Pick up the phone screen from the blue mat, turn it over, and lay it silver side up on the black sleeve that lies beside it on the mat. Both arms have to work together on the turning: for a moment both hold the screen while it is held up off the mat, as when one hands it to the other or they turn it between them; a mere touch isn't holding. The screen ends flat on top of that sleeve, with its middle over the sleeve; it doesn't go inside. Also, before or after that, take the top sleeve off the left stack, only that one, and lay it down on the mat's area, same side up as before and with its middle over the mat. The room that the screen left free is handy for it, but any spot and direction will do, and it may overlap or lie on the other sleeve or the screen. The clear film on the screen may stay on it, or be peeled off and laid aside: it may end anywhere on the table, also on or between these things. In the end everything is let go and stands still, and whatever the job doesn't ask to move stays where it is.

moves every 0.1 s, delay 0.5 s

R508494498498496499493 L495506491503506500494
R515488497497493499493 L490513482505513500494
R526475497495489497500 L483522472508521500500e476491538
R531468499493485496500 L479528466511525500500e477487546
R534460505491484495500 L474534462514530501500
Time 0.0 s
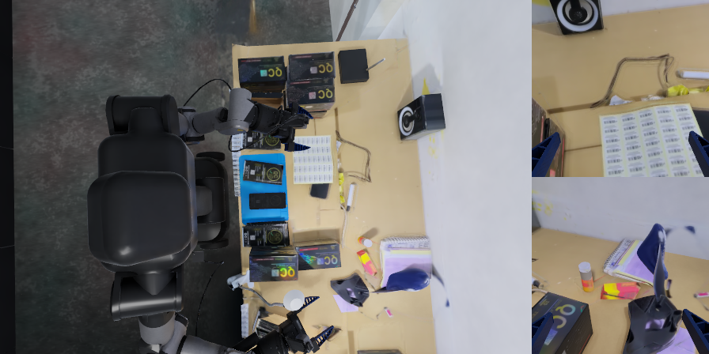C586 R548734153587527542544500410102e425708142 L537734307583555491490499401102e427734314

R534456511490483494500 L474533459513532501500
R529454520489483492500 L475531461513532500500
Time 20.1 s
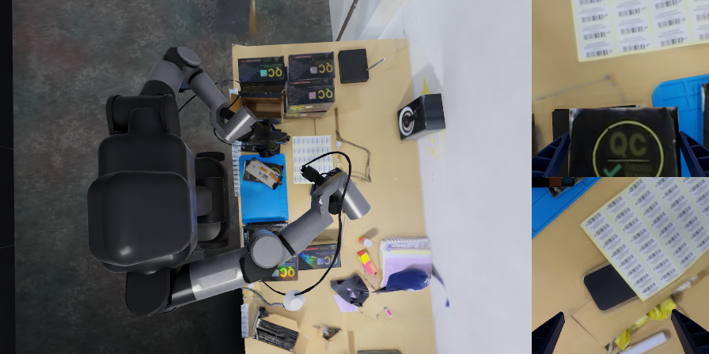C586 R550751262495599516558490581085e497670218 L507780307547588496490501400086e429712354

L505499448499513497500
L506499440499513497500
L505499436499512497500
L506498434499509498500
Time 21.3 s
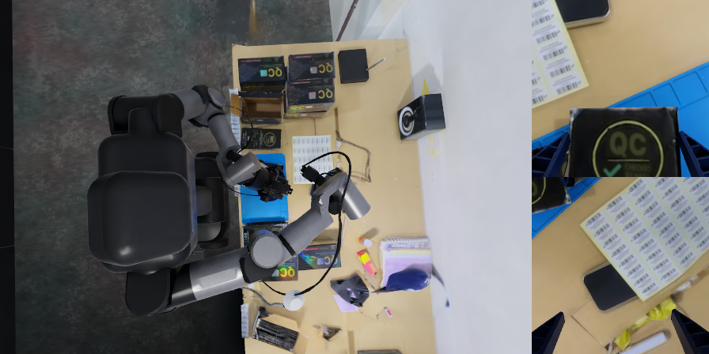C586 R550751262495599516558490581085e497670218 L513779253549585481467498406086e449727323

L500510499e514492503
L502504502501501500514
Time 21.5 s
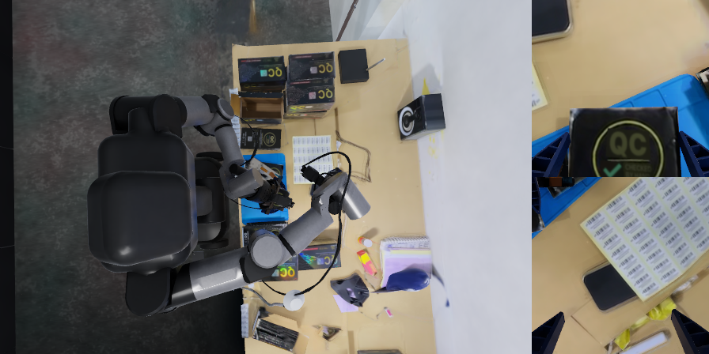C586 R550751262495599516558490581085e497670218 L514783244548586482465499406086e454727316

L500502501501501501512
L501501501501501500507
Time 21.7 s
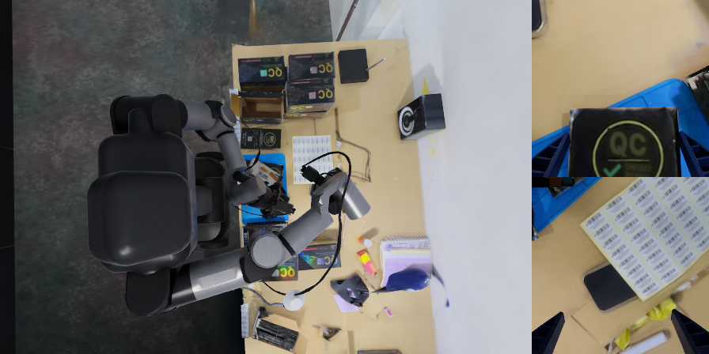C586 R550751262495599516558490581085e497670218 L514788241544588483465499406086e456726312

L501501502
hold
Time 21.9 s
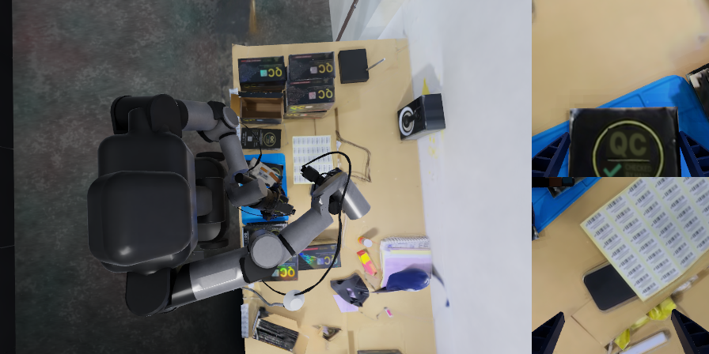C586 R550751262495599516558490581085e497670218 L514789241544588483465499406086e458725313

hold
L500494501
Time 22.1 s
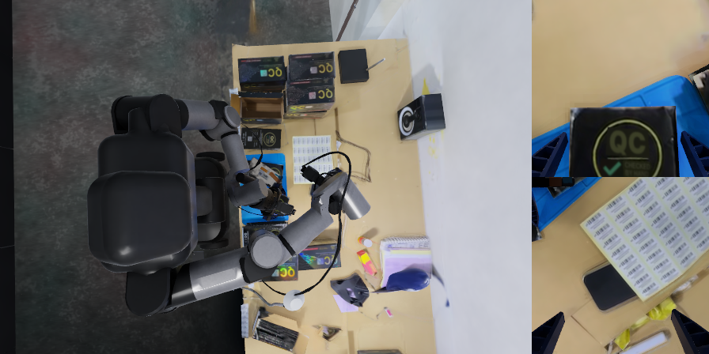C586 R550751262495599516558490581085e497670218 L514790241544588482464499407097e459725313

L500488501
L501474501498501497500
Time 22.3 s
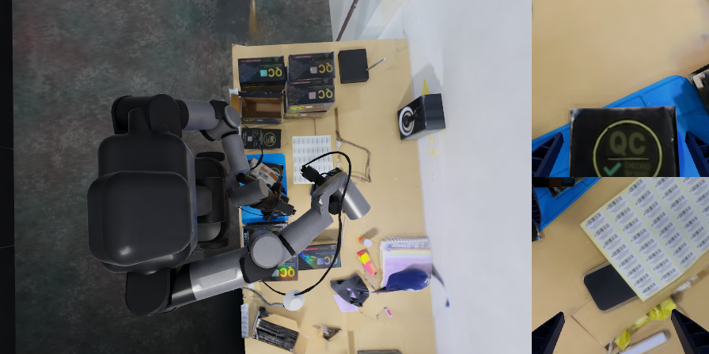C586 R550751262495599516558490581085e497670218 L514790241544588483464499407097e459725313

L501465503497503495500
L501461507495506490500
L501461510493509485500
L498472511494508488500
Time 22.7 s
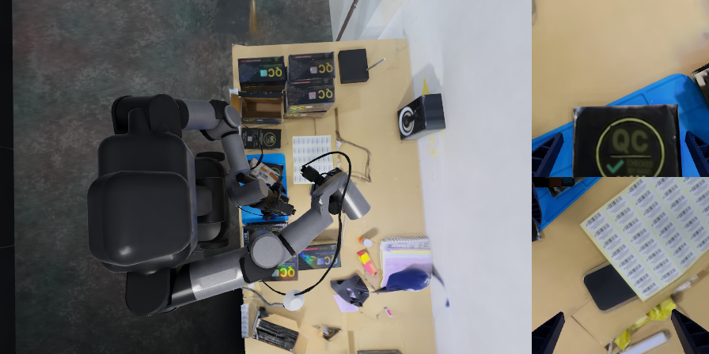C586 R550751262495599516558490581085e497670218 L514788242544588483464500407097e459724314

L496481508496506492500
L498490504498503495500
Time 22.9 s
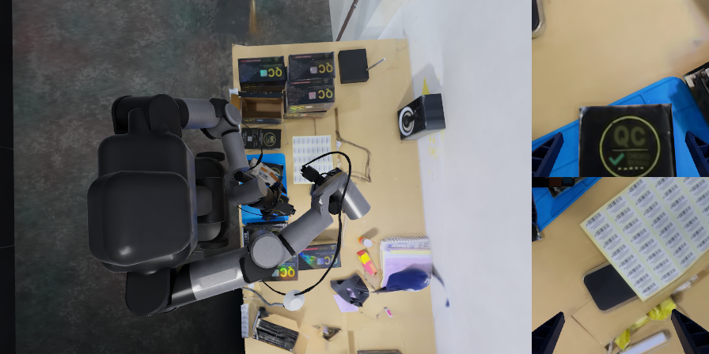C586 R550751262495599516558490581085e497670218 L514781242546587481462499407097e460723317

L498498501
L498501500
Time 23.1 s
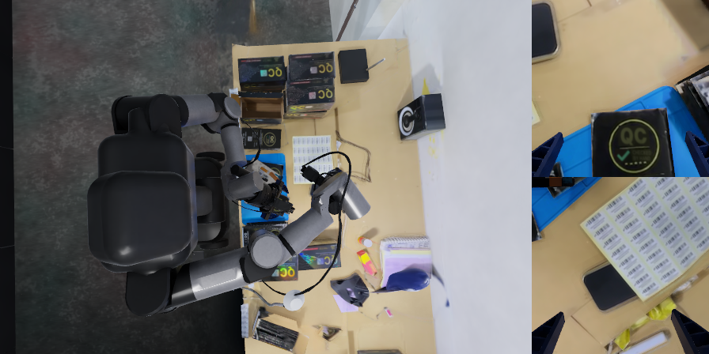C586 R550751262495599516558490581085e497670218 L515772244555579473456499410097e458722323

hold
hold
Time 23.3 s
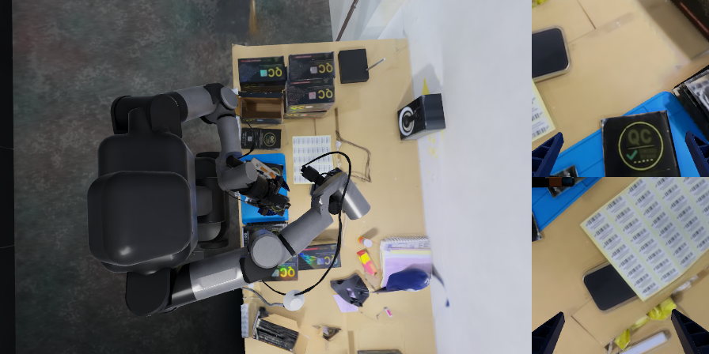C586 R550751262495599516558490581085e497670218 L515768246558575468452500412097e456721329

hold
hold
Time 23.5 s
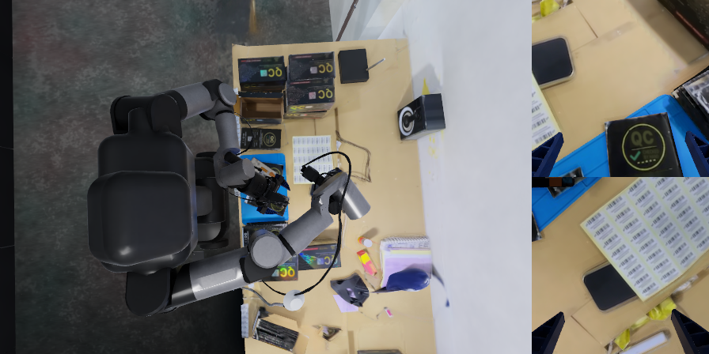C586 R550751262495599516558490581085e497670218 L514767246559574468452500412097e456721330

hold
hold
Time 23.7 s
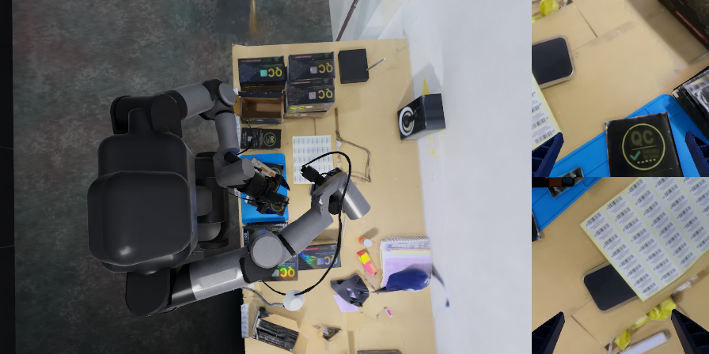C586 R550751262495599516558490581085e497670218 L514767246559574468452500412097e456721331

hold
hold
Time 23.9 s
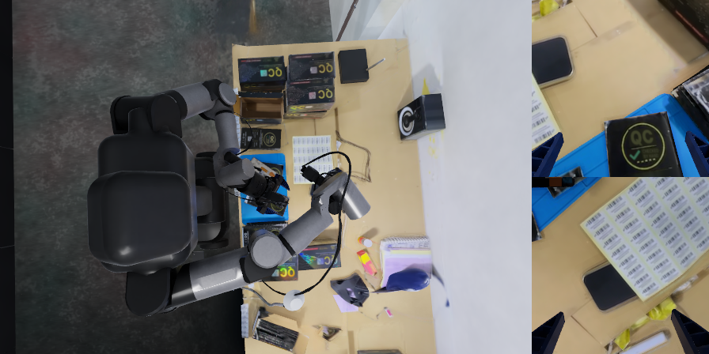C586 R550751262495599516558490581085e497670218 L514767246559574468452500412097e455721331

hold
hold
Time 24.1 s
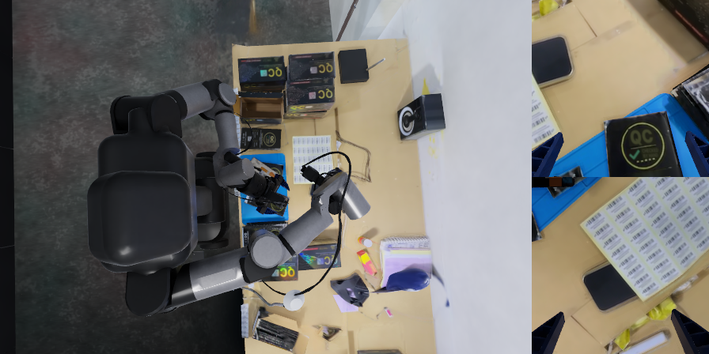C586 R550751262495599516558490581085e497670218 L514767246559574468452500412097e455721331

hold
hold
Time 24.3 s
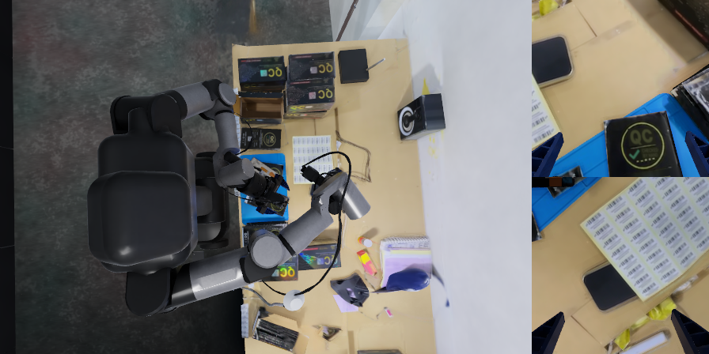C586 R550751262495599516558490581085e497670218 L514767246559574468452500412097e455721331

done
